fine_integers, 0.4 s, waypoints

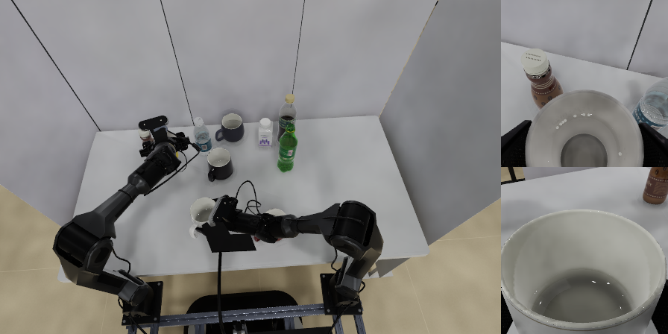R 196 96 112, 38 84 -38, 91 -41 0, 90. L 405 217 216, 74 23 -64, 29 -96 -1, 73. Camera -184 -35 975, 54 -1 -84, -4 -100 -1
19552,9637,11241,-18502,-11969,-12365,8988,40504,21701,21588,-27001,-3862,-12692,7296

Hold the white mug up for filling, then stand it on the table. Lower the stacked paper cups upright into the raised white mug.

19384,11220,15780,-16863,-12457,-12242,5960,37048,20077,25054,-27874,-1603,-13125,7098
